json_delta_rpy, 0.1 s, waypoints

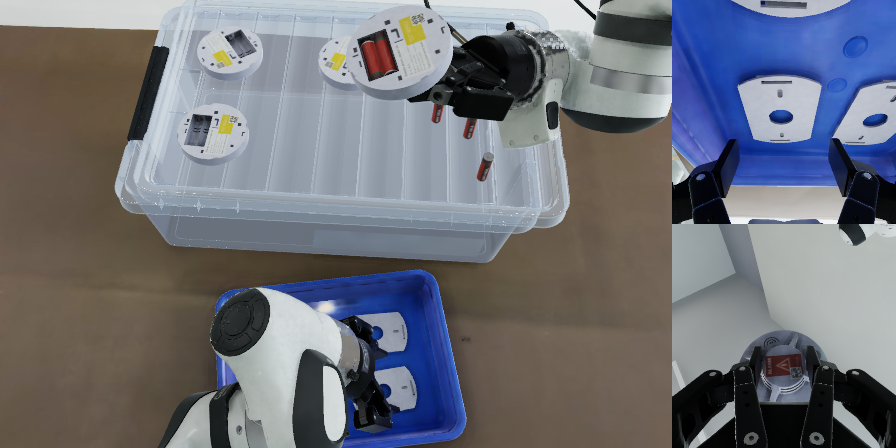R 429 -17 453, -52 73 44, -77 -62 12, 45. L 252 -32 39, 11 -46 -88, 97 23 0, 76. Camera 1 13 910, 50 4 -87, 7 -100 -1

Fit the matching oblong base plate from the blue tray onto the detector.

{"right": {"position": {"x": 0.6, "y": -0.3, "z": 0.3}, "rotation": {"roll": 0.2, "pitch": 0.0, "yaw": -0.1}, "grip": 0.06}, "left": {"position": {"x": -1.7, "y": -1.1, "z": -19.2}, "rotation": {"roll": -0.1, "pitch": 0.3, "yaw": 0.3}}}
